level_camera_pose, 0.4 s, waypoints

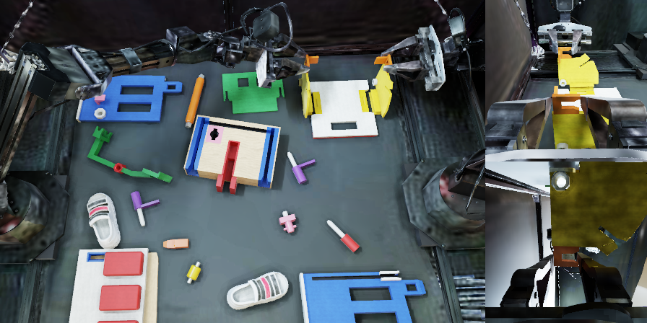R 329 722 553, -100 1 -1, 1 1 -100, 29. L 128 713 547, 97 25 2, 2 1 -100, 30. Camera 837, -1 92 39, 100 1 0
R582680388400501499501501400029 L532678387597525502502501400030

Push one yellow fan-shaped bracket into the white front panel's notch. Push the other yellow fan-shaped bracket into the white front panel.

R580679388400500499501500400000 L532682388597526502502501400000
